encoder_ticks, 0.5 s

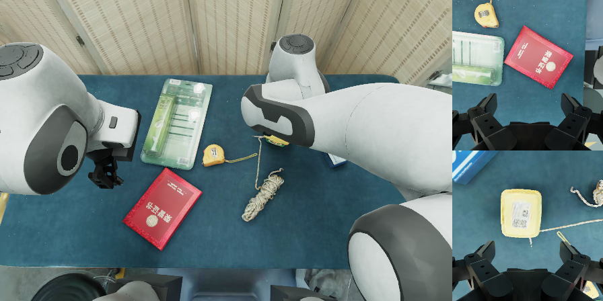R joints 4 18 11 -121 -5 138 78, 561 -106 123, 0 0 -100, -96 27 0, 85. L joints 0 -39 1 -152 -1 112 45, 333 250 302, -2 -2 -100, -100 -2 2, 85. Camera 149 -3 870, 38 4 -93, 8 -100 -1
2088,2254,2173,674,1993,3623,2940,85,2043,1599,2061,313,2040,3324,2558,85

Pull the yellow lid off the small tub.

2112,2362,2154,743,1964,3660,2987,85,2043,1599,2061,313,2040,3324,2558,85
